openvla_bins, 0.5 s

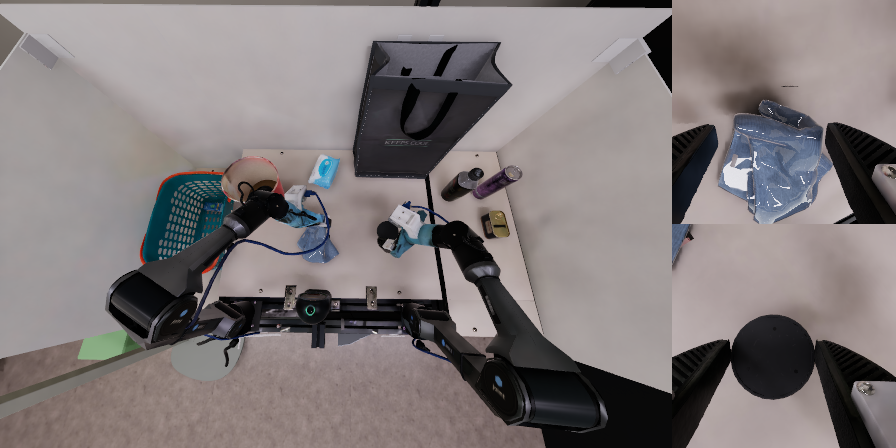R 178 23 637, -40 -3 92, 60 -76 24, 74. L -82 1 663, 34 20 92, 93 4 -36, 93. Camera 690, 0 -28 -96

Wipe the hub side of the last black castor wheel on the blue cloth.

89 139 108 125 125 112 149 129 129 133 128 128 128 255
